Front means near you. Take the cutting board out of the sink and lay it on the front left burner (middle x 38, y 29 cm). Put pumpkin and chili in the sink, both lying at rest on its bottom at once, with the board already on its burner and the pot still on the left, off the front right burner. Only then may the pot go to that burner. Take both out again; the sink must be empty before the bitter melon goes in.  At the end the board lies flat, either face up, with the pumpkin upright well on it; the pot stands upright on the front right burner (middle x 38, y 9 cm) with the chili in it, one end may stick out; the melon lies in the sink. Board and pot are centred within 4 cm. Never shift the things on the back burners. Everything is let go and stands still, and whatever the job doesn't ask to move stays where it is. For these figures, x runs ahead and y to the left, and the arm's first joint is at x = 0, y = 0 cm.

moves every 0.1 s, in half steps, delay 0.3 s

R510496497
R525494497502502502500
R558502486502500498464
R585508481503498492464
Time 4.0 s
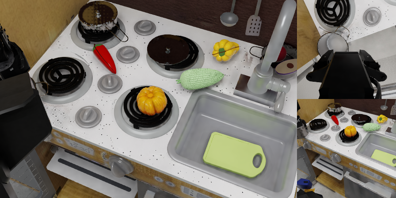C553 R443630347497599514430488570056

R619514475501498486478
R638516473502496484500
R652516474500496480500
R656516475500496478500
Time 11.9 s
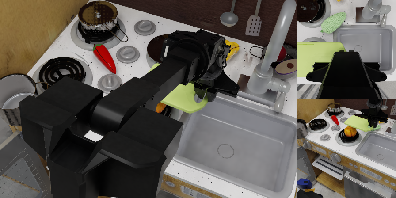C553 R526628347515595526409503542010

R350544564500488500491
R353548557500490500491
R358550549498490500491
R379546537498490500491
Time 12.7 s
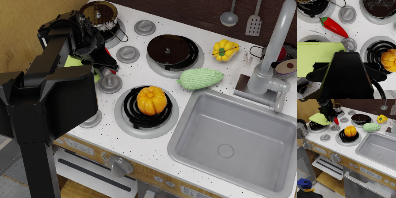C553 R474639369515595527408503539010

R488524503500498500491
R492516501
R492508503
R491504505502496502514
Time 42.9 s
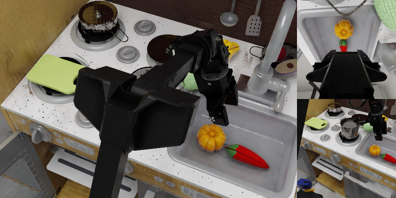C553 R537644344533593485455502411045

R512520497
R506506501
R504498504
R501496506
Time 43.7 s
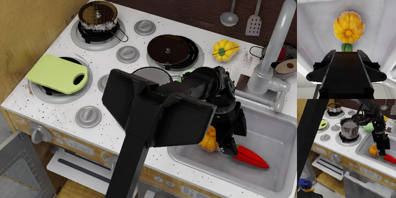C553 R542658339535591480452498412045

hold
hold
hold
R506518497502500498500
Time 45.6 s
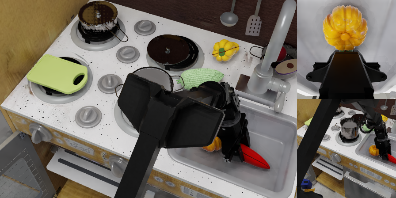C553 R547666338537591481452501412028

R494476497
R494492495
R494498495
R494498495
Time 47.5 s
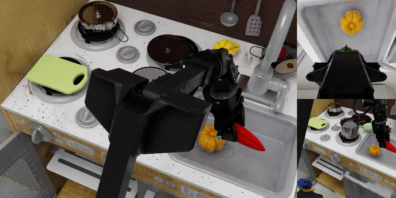C553 R537644339527595482450498413028

R392416551533498548490
R398422553532496544490
R416454547523498533490
R435486541514500522490
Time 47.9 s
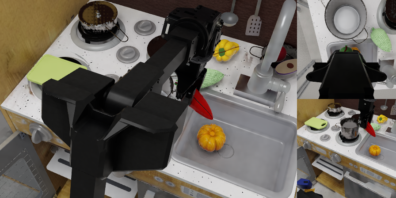C553 R514627347490599504450498413028

R465520526508500515490
R487544511505500511490
R500562502
R502578498
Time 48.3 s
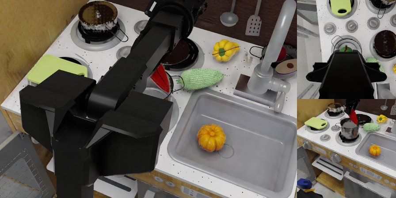C553 R499618355467593518451500413028

R500564500
R500548500
R500534502
R500524502
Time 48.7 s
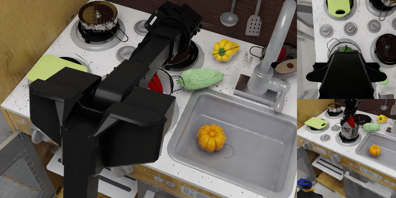C553 R498628356465591521452501412028

R500516500
R500510502
R498506504500502500514
R500506504500502500510
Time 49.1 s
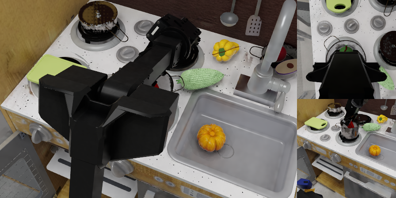C553 R498633356464591520452500412028

R500506502502502500508
R500506502
R498506500
hold
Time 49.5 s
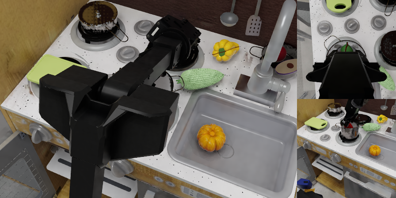C553 R498633356464591520451500413038

hold
hold
hold
hold
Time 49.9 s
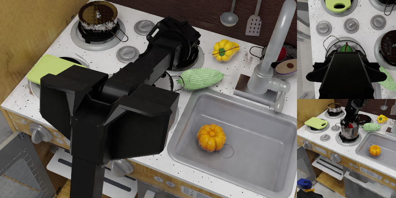C553 R498634356464591521451501413038

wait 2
R502472502500498498500
R504442502502498496500
R515450490500500496500
R528460483
R560476466495512493519
R592486454489526491519
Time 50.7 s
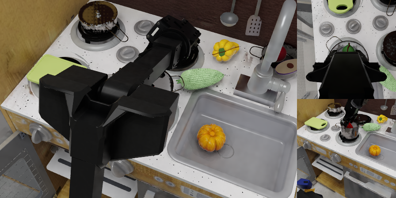C553 R497633355463591519451498413038

R612520452487536489510
R622550453485542486500
R616576464488544485500
R607592473490544485500
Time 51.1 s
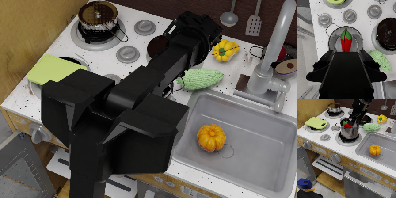C553 R508628350469593519444499417055

R577594480489532491500
R550590487492520495500
R520566502498508498500
R499542512500500500500
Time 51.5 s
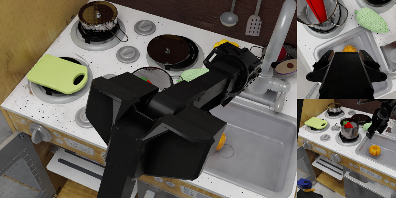C553 R528642345484597520423501436056

R499516512
R501502508
R505494509
R505494507
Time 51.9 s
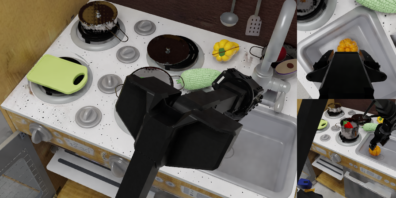C553 R532654344486597518420499440056

R505494507
R505496507
R504496504
R502498502
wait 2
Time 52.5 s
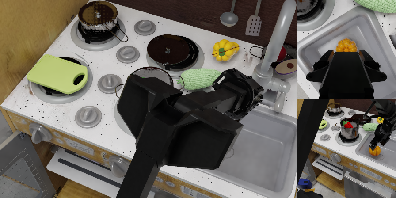C553 R533654344487597518420500440056

R500512504
R497524506
R496530504
R494528503
R491520505
R491516505
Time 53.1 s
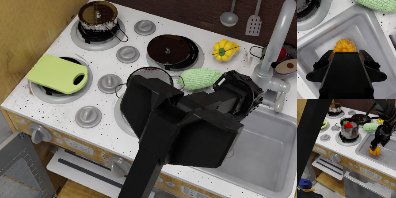C553 R533657345488597519419501441056

R494508503
R496504504
R498500504502500500495
R496500504502500500495
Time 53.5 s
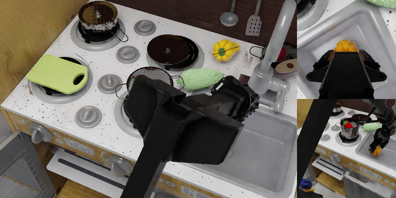C553 R533661345487598518419501441056

R496500502500500500492
R496500502500500500495
R496502502500500500492
R498500500500500500495
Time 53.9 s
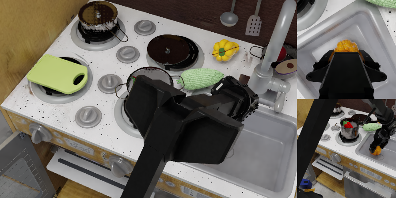C553 R533661346488597519419501441053

R498500500500500500495
R496476496498500502506
R497450492496500500500
R505446490
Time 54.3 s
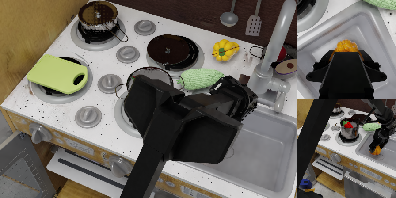C553 R532661346488597519419501441052

R511450493500502498500
R509472491
R505490490
R503498490
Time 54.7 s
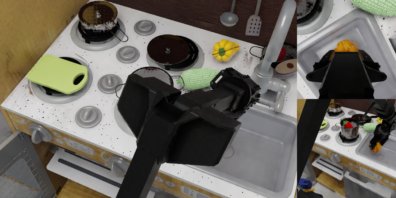C553 R532655346487597519419501441052

R503498492
R503498492
R503498490
R501498494
hold
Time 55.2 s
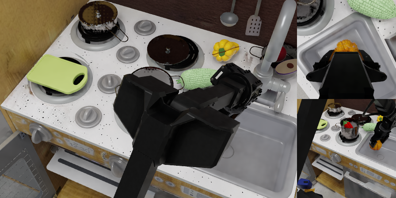C553 R532653346487597519419501441052

hold
hold
R502476500
R502450504502500500500
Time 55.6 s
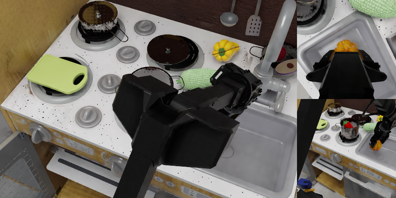C553 R532652346487597518419500441052

R485414504502498498500
R468390501
R443376502504496496500
R423378502
R398400517504496498500
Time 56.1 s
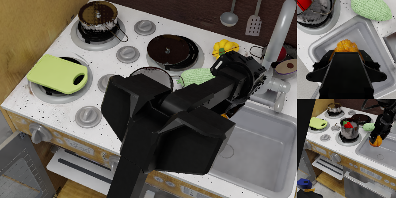C553 R531645344485598516419497441052

R384422528504496496500
R366460548504492498500
R356484565504490498500
R352504571502488498500
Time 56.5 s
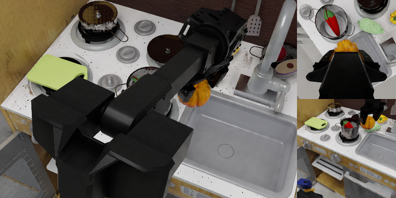C553 R517620345487598517417499444052

R351512574504488498500
R351526574504490500500
R353536573502490500500
R360550567502490500500
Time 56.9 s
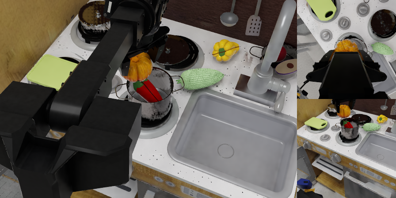C553 R491616354488598518417500444052

R365560562502490500500
R392564547500492500500
R418562533500494500500
R454556517
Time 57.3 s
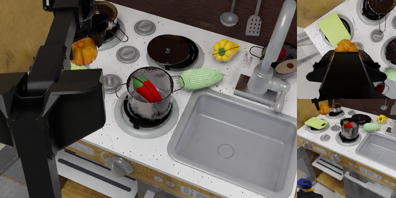C553 R470621367487597519417500444052

R477550506500496498500
R490534501
R494522503
R494514501
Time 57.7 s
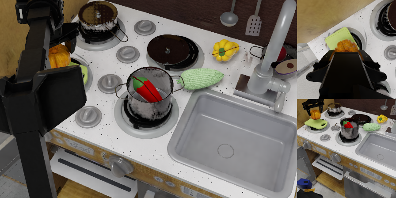C553 R454633373487597518419500442052

R494510501
R494506501500500500514
R494506501500500500505
R494506501
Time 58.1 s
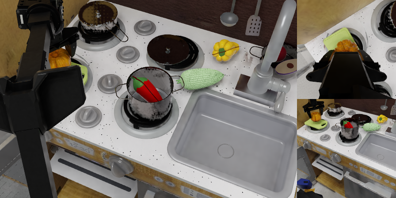C553 R454635374487597518419500441052

R494504501
R494504501
hold
R498474504502498502500
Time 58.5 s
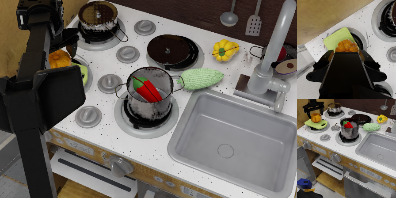C553 R454636374487598518419500442056

R496446504504498502500
R504444504
R513456505504502500500
R512468505
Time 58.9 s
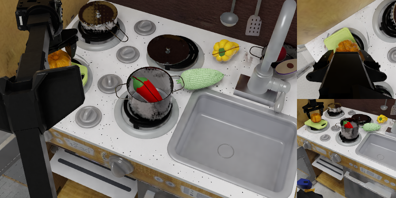C553 R453636374487598517419500441056

R506484505
R504490502
R504490500
R504492500
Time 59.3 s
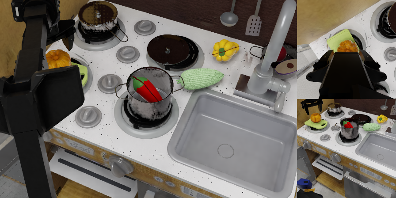C553 R453631374487597518419500441056

R504492500
R502494500
R502496502
R502496502
hold
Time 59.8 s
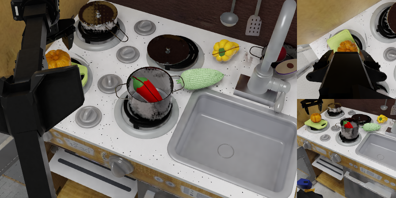C553 R453630374487597518419500441056

hold
hold
R509492495498500502500
R517484492
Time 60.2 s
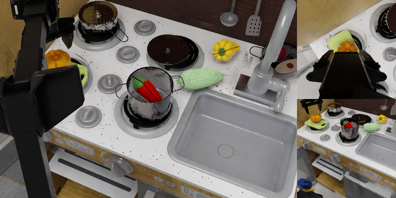C553 R453630374487597518419500441056

R554480488498486498500
R586480487501470492500
R624484487501458486500
R646486490500444480500
R648496494498442480500
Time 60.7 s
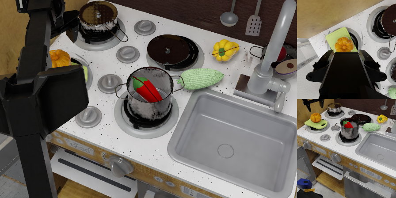C553 R456626373487597519424502435056

R643504497498442480500
R641508499498440482500
R639510497498438484500
R644532489496442483500
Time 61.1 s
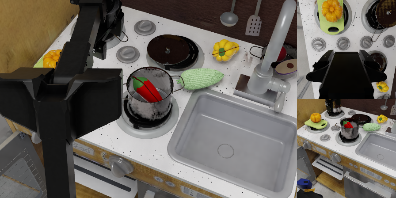C553 R480623371492599515459510410056

R646548488498448484500
R618562487497466490500
R592574488497484494500
R549568489496494498500
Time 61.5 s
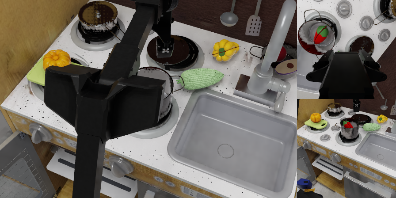C553 R509623371500599514516514402056

R519560492
R504536496
R501522494
R501516494
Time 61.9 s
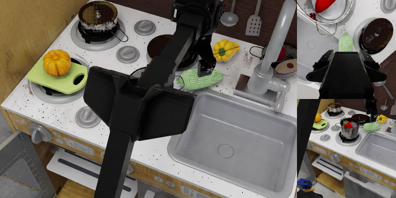C553 R524633370502599513528512405056

R500512496
R500512496
R500512496
R500510496
R500506498
hold
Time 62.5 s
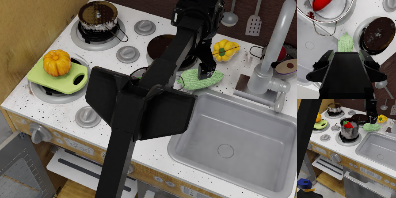C553 R524636370503599514528512405056

hold
hold
hold
R500516502498500500500
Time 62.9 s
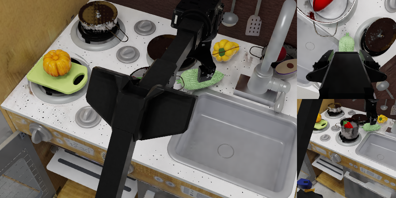C553 R524637370503599513528512405056

R502532502
R493538511502500502500
R484536518504498502500
R486530517
R491526509
R495518510
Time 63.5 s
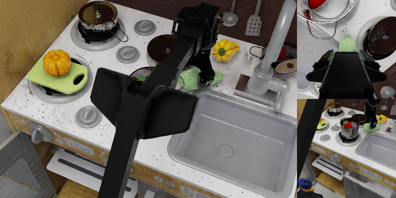C553 R525642370502599512528511405056

R497510510
R495502510502500500460
R495496508502500500460
R495496508504500500460
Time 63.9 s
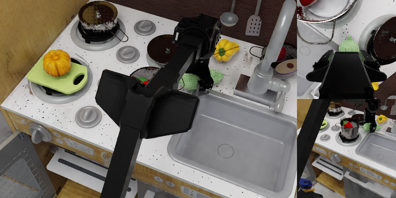C553 R525649370502599511528510404056

R495496508504500500460
R495494506502500500460
R493472505
R495448506
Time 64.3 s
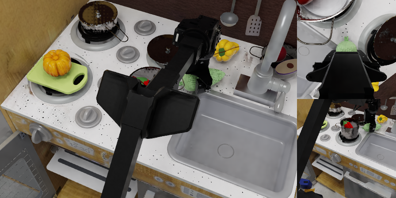C553 R525649371502599512528511405042

R495450506502498500490
R497458506
R496474504
R496486502
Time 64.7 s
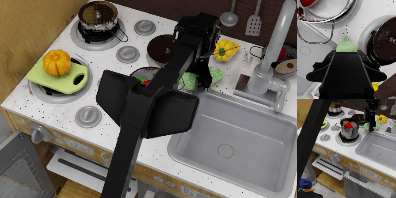C553 R525647370502599510528510405042

R496492502
R496492502
R496494502
R496494502
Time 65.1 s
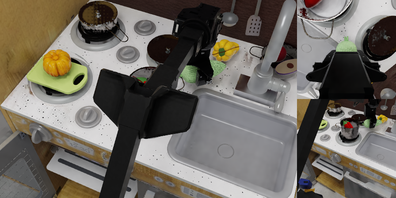C553 R525643371502599512528511405042

R498496500
hold
hold
hold
R513500489502502500490
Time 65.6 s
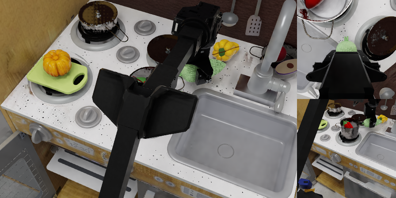C553 R524643371502599512529511405042

R526504479502504500490
R540506448500516498490
R547512423496528496490
R549518403496542498490
R541522396500548498490
R535556399498548498490
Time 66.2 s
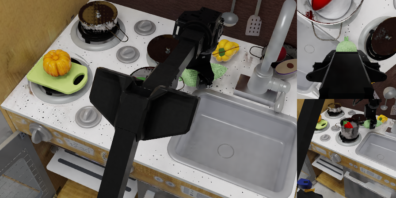C553 R525643368502599513528512405042

R534584407494548499490
R526586430494536501490
R521574452496522500490
R517556472498510500490
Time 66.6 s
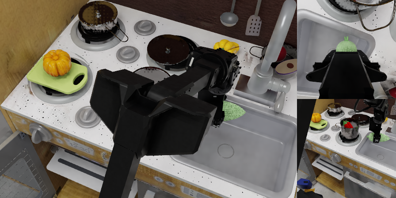C553 R532651349506599512491513401042

R514544483
R511530491
R507526493
R507516495
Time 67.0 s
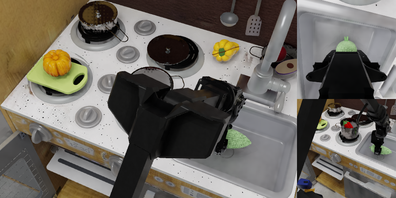C553 R535661343508599511478513403042

R507510495
R508506497500502498515
R508506497500502498515
R506506497500500498513
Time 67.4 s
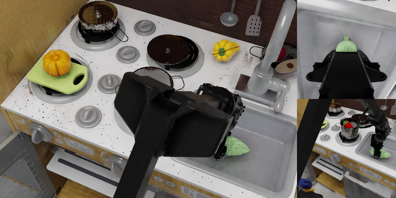C553 R535664341507599509477511403042

R507506495
R506504497
R504504496
hold
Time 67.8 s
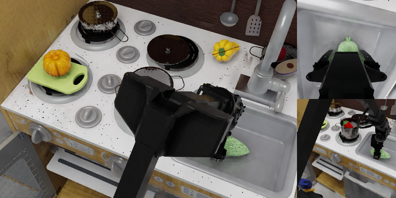C553 R535665342508599510477512403056

hold
hold
hold
hold
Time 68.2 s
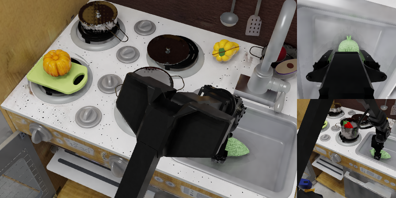C553 R536665341508599510477511403056

R496474496
R493450491
R492436477498498502500
R493420469498496500500
R493412457500498500500
R489404453502502502500
R490424465
R495446475
